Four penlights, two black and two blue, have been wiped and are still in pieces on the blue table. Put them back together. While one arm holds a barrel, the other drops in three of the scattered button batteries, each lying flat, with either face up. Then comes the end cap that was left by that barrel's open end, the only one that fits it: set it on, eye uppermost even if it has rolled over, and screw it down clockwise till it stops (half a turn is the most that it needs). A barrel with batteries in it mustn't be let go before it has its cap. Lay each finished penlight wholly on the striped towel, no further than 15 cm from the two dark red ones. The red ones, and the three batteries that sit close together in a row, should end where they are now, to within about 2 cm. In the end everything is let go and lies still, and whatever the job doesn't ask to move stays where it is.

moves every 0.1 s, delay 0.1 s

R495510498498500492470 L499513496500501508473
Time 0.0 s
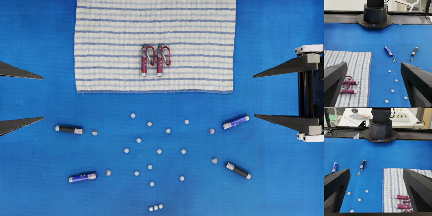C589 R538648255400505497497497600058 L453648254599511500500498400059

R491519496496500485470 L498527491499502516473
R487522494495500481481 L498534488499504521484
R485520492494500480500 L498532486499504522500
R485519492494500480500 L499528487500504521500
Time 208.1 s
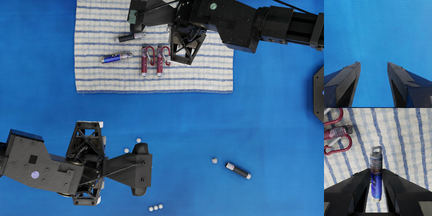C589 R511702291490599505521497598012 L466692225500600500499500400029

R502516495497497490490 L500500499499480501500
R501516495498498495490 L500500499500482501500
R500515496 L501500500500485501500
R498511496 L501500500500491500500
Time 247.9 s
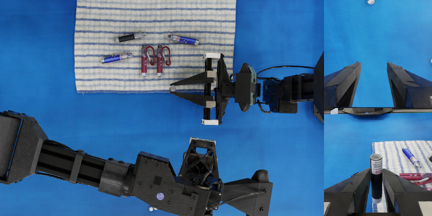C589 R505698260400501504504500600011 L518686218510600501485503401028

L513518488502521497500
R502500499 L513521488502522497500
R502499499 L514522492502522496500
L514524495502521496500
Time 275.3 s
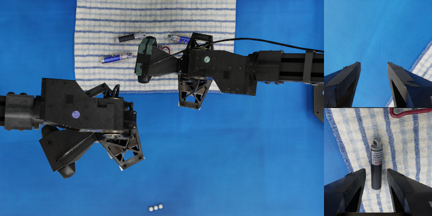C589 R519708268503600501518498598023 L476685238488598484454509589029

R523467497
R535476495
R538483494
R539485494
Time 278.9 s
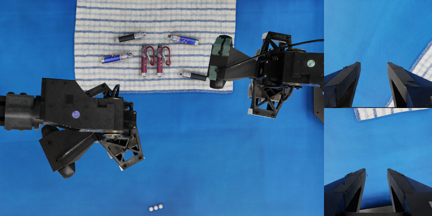C589 R550689264501600501518498598023 L476685238488598484454509589029

hold
hold
hold
hold
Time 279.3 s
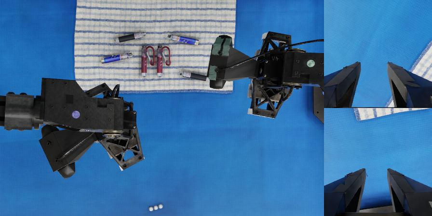C589 R550689264501600501518498598023 L476685238488598484454509589029

done
